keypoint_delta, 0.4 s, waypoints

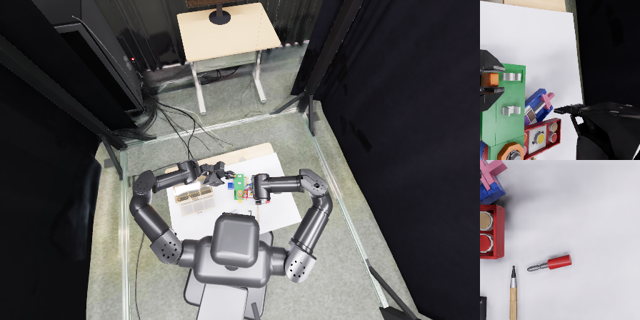R 129 1204 259, 0 100 -1, 1 -1 -100, 105. L -22 1165 373, 84 54 1, 1 0 -100, 16. Camera 1294, 2 92 38, 100 -2 0

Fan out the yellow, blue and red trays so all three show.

R500471507508498499488501509 L500500500500500516500500485
